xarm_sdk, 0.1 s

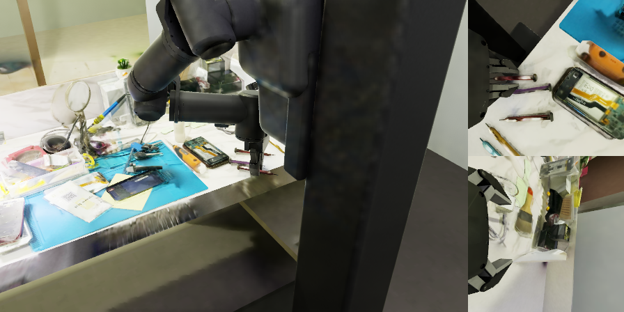R 457 -219 109, 80 13 -59, 17 -99 0, 107. L 162 -20 11, 0 0 -100, 64 -76 0, 24. Camera -776 635 807, 71 -44 -55, -52 -85 0
right.set_servo_cartesian([456.7, -218.7, 108.6, 179.6, -54.0, 9.8])
right.set_gripper_position(850)
left.set_servo_cartesian([161.6, -20.4, 11.5, 179.9, 0.1, 40.1])
left.set_gripper_position(192)

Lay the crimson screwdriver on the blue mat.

left.set_servo_cartesian([161.8, -20.3, 10.7, 179.9, 0.0, 40.1])
left.set_gripper_position(132)
